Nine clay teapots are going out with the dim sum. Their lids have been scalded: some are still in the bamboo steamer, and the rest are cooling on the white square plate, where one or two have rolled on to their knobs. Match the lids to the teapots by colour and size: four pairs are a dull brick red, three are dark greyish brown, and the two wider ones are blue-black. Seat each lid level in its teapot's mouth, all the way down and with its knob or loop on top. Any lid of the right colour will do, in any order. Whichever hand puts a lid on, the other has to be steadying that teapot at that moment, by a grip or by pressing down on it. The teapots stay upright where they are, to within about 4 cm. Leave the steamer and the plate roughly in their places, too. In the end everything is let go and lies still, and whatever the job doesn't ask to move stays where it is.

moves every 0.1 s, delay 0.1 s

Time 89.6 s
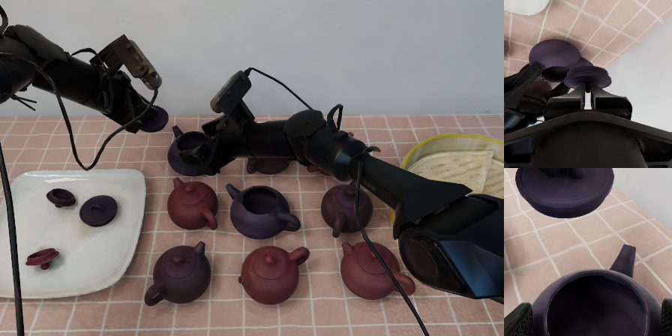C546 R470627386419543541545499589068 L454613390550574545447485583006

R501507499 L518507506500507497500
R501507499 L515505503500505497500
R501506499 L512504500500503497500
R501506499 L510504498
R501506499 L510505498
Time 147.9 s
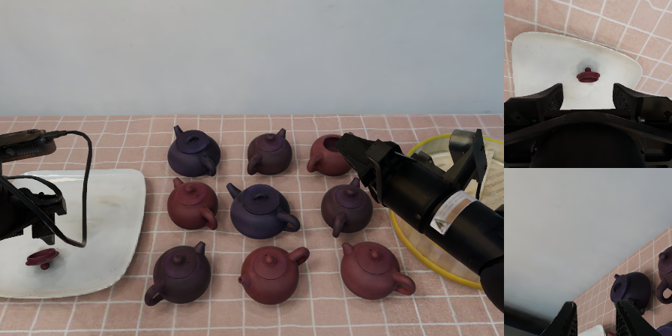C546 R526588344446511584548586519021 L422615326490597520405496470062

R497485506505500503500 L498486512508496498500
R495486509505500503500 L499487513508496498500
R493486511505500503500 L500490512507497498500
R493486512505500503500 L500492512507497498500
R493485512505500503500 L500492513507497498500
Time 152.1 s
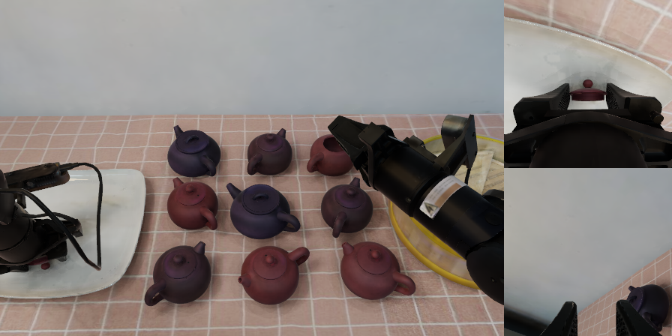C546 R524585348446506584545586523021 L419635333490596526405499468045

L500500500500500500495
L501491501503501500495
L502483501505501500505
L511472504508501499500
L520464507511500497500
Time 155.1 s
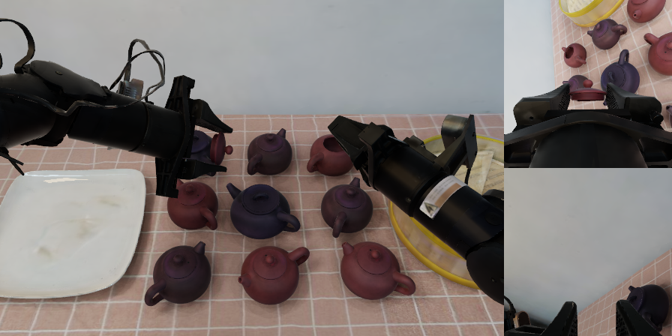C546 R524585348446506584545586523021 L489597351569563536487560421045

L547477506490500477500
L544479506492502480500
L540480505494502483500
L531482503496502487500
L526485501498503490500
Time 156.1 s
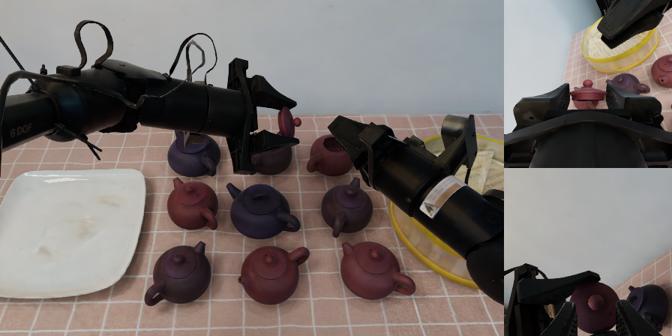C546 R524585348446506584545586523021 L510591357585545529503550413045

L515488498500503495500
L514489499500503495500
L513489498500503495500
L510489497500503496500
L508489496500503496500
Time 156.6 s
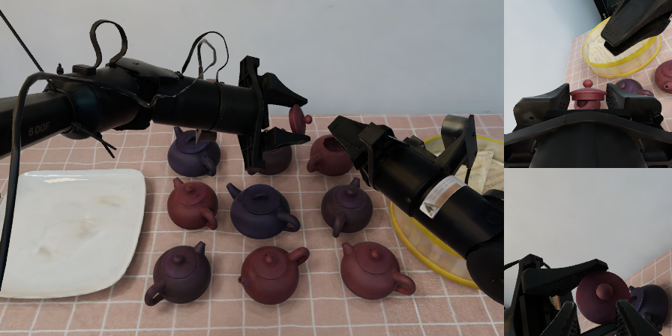C546 R524585348446506584545586523021 L514591358586543528503550413045

L506489496500502496500
L506489496500502497500
L506490496500502497500
L506490497500502497500
L505491497500502497500
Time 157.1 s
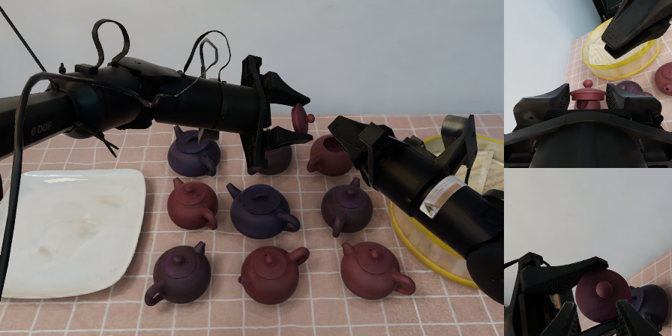C546 R524585348446506584545586523021 L515591358587542527503550413045

L503493498
L501496499
hold
hold
hold
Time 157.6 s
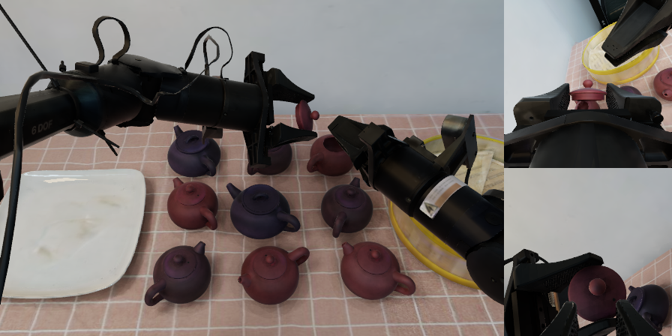C546 R524585348446506584545586523021 L516589357588540525503549413045

R495501506500499501500
R490501512
R490503511
R490506510499498500500
R491508510
R491508511498498500500
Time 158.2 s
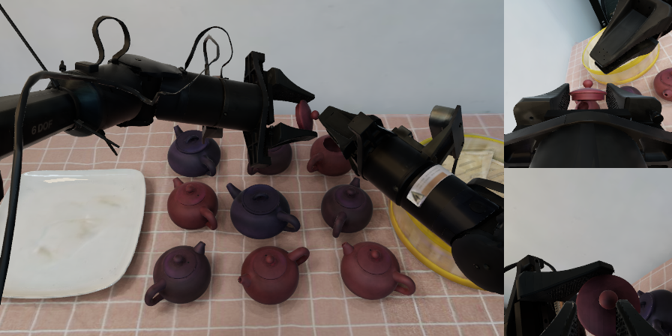C546 R521584351445504584543587524021 L516589357588540525503549413045

R491508509
R492508507
R492508506
R493508506
R493507507
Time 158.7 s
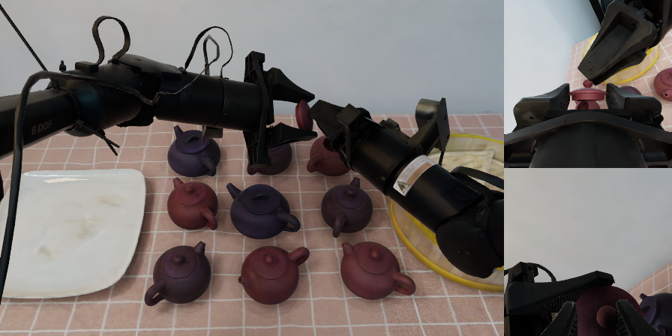C546 R518584355445504583542587524021 L516589357588540526503549413045

R494507505
R495507503 L502500498
R496506501 L503500498
R497505500 L502500498
R498505500
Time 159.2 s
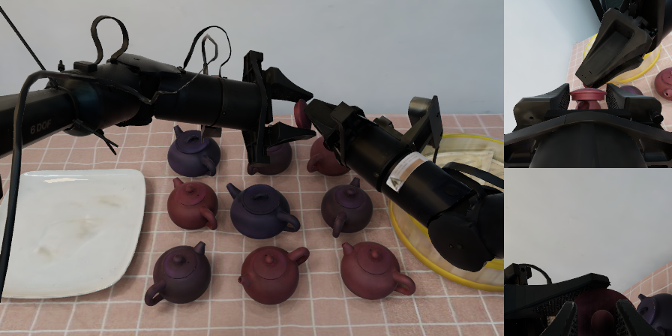C546 R517585357444505583543587524021 L516589357588540526503549413045

R498504500
R499504500500499500495
R499504500500499500495
R499503500500499500490
R499502499500499500491
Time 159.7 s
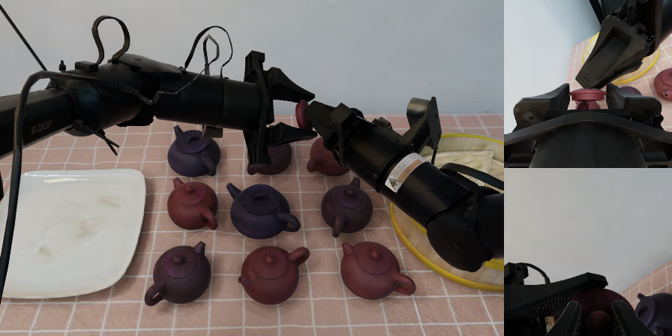C546 R517586357444505583543587523016 L516589357588540526503549413045

R498501499500499500493
R498500499500499500494
R498500499500499500495
R498500499500499500495
R499500499500499500505
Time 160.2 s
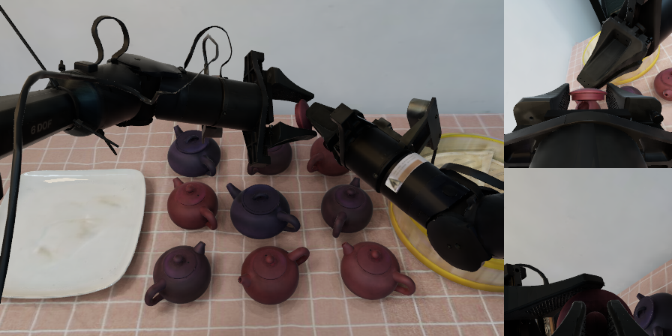C546 R517586357444505583542588523012 L516589357588540526503549413045

hold
hold
hold
hold
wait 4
L500500500500500500517
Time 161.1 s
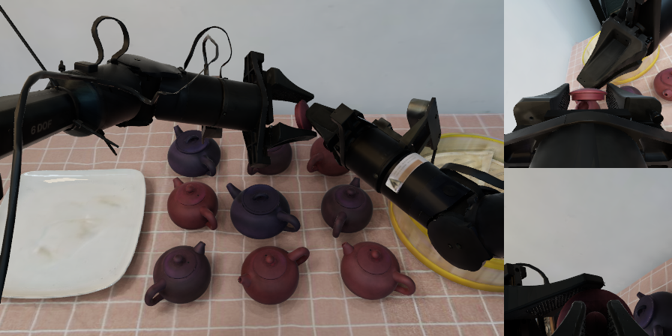C546 R517586357444505583542588523012 L516589357588540526503549413045

L501500500500500500517
L500500500500500500511
R505499503
R506499503
R505499503
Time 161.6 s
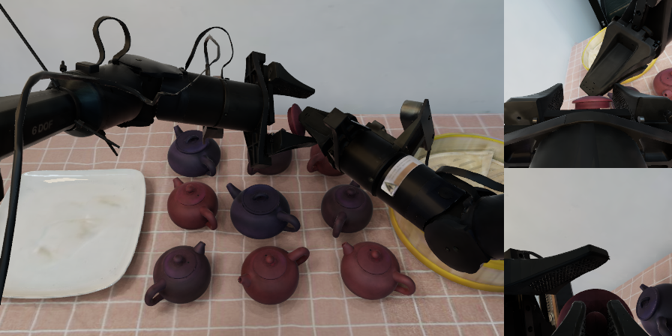C546 R515587356442505581542587525012 L516589357588540525502549413061

R505499503 L492497499500498500500
R504499502 L485494497
R509501502500503499500 L481498501502498501500
R513504501499503499500 L479504509504497502500
R518508505499504496500 L487511513509501505500
R520510509498505493500 L496514514514505508500
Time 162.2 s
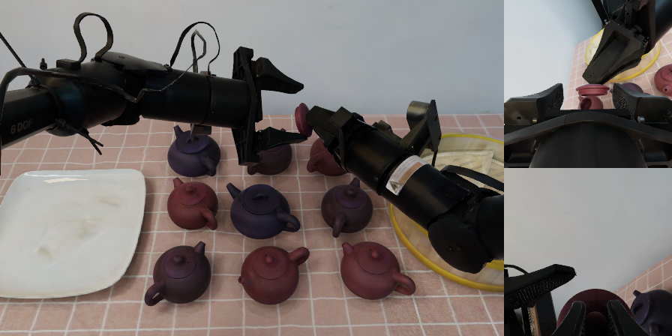C546 R518588357444506583544587522012 L512587357587540528503553415061

R518510511499505488500 L501515514518508509500
R515512512499505483500 L502516513520510511500
R512509512500505480500 L503516511521510512500
R510506511500504479500 L503516509521511512500
R509504510500503478500 L504516509521511512500
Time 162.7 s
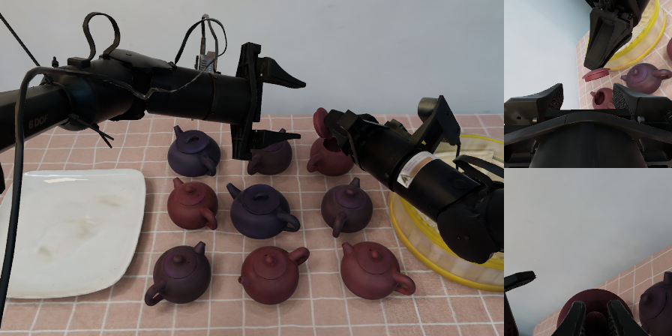C546 R525593361452517586560578518012 L512590362586542528488572432061

R507503509500503478500 L505516509521511511500
R507503508499502477500 L505516508521511511500
R506503508499501477500 L505515509521511511500
R505504507498499478500 L505515509522511512500
R504504507497498478500 L505515509522511512500
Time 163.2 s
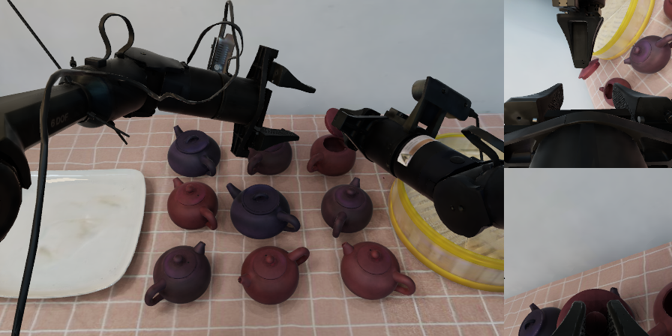C546 R530595366463531588582555515012 L514593365586544527469585458061

R503504507495497478500 L504516509522511512500
R503505507494495478500 L504516510521510511500
R503506507493493479500 L504516510521510511500
R504507507493492480500 L504515510521510511500
R506509508492491481500 L504515510522511511500
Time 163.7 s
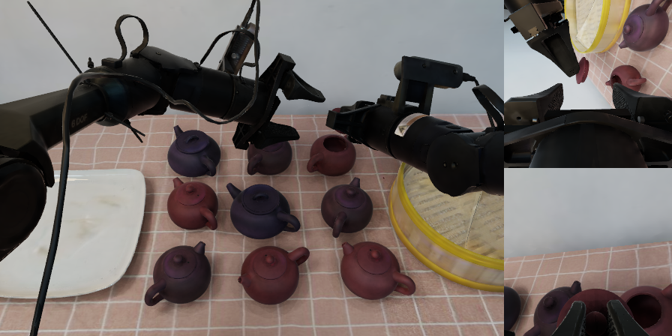C546 R531597369470545584594530518012 L517596367584547526454588490061

R507511508491490481500 L504515510522511511500
R506511508491488482500 L504515510522511511500
R506511508491487482500 L505515510522511511500
R506511508491486482500 L505515510522511511500
R507511508492484483500 L504515510522510511500
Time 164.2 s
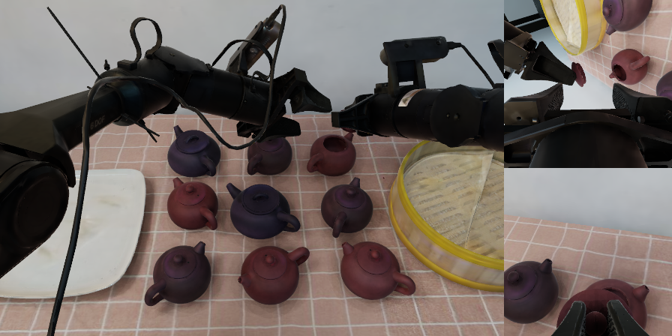C546 R535600373471561574595510529012 L519599370583549526445580524061

R507511507492483485500 L504515510522510511500
R506510507492481487500 L504515511522511511500
R505510506492480490500 L504515511522511511500
R504509506493479492500 L504515510521511511500
R503508505495478494500 L505515509521511511500
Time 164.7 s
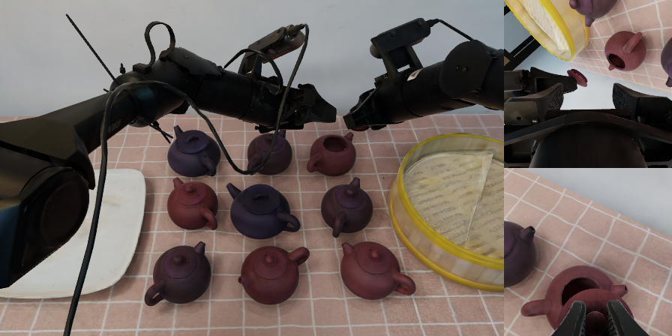C546 R538604378468573561586496551012 L522603373582551527444562555061

R502508505496477496500 L505515510521511511500
R501507505497476498500 L505515510522511511500
R501506504498476499500 L504515510522511511500
R501506504499476500500 L504515510522511510500
R501505504501476500500 L504515511522511510500
